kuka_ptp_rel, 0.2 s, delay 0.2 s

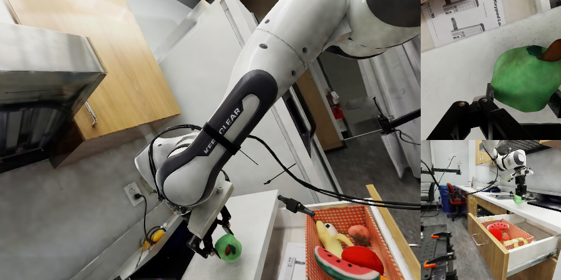R joints 13 45 6 -70 -19 110 37, 723 158 62, 1 -24 -97, 22 95 -23, 58. Camera 361 455 378, 63 -77 -8, -72 -54 -44

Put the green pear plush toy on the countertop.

PTP_REL {A1 -0.06, A2 0.63, A3 0.06, A4 0.13, A5 -0.01, A6 0.44, A7 0.01}
GRIP(18.6)
